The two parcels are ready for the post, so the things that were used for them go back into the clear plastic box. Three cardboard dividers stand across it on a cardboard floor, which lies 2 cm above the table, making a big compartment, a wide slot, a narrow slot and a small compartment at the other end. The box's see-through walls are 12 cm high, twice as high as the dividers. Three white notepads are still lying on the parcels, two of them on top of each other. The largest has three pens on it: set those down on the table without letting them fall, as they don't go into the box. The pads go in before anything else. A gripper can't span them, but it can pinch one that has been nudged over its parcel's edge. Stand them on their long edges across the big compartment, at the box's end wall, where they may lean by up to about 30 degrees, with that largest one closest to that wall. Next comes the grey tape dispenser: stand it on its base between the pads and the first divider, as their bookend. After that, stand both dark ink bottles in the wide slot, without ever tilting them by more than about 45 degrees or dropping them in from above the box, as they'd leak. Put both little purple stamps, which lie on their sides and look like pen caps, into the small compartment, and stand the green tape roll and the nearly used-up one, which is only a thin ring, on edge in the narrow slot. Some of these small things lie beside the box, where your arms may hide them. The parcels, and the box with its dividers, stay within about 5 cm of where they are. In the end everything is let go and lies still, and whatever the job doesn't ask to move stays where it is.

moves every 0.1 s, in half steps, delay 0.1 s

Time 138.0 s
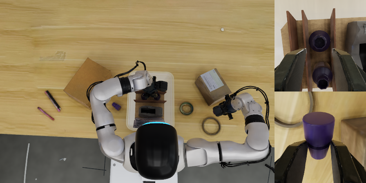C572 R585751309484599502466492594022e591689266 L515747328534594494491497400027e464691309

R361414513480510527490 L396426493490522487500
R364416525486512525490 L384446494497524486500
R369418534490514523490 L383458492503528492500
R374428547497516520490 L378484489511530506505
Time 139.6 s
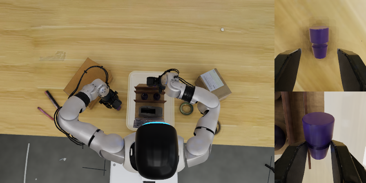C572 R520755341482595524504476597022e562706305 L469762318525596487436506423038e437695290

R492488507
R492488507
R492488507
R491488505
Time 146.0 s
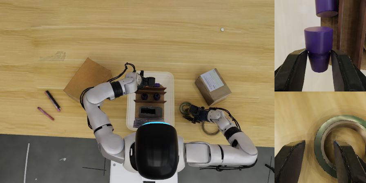C572 R551771310437573525538501592029e592710261 L503758343526593525497527404024e458700308

R501506497501498497471 L497508497500502500508
R500506494499498498484 L497508497498502501505
R501508491497498497489 L497508497
R499508492497498497489 L497508497
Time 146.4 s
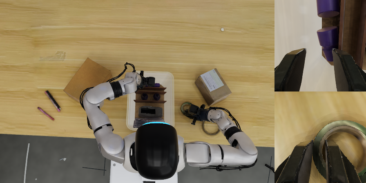C572 R551771310437573526538499593012e592710262 L503757343526593526496528404028e458700308

R499506492497498499489 L496508495
R500506494 L496508495
R500506494 L498508494
R504468499512494498490 L502474489488496496500
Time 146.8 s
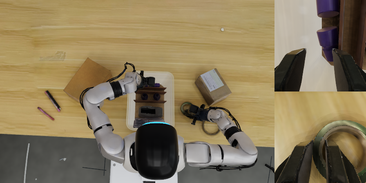C572 R551771310437573526537499593012e592709261 L503757343526593526496528404028e458699308

R507430506526490496490 L507440480479492489500
R505390528549484498490 L527410464462488478500
R492362561567478506490 L543398456450484470500
R474360566571476507490 L552394452442482467500
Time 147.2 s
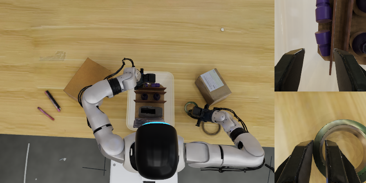C572 R555761310440573532530484594011e593700260 L505747340532594514501514401030e458694308

R460364567573476506490 L554388457441482463500
R434378558573478506490 L554384462442482462508
R419390546573476506490 L553380466442480462508
R408408529572476504490 L549386466446482465506
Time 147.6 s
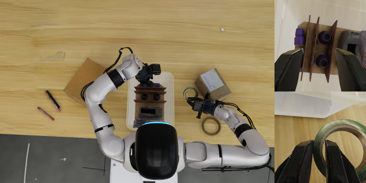C572 R549742320434556550519448583011e592692261 L514728333550586487511479403036e463687308

R407418519572478502490 L545392467450482466500
R405438505566480498490 L528432478467488476500
R403448495561480498490 L513466489482494488500
R437470492538488498490 L505488496494500496500
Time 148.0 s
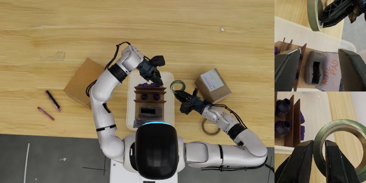C572 R533729323426533559511419558011e593697261 L520714329564572473514454412039e468682308

R472486494516494498490 L503492497
R495494498 L501496497
R495490498
R495490498e499508498
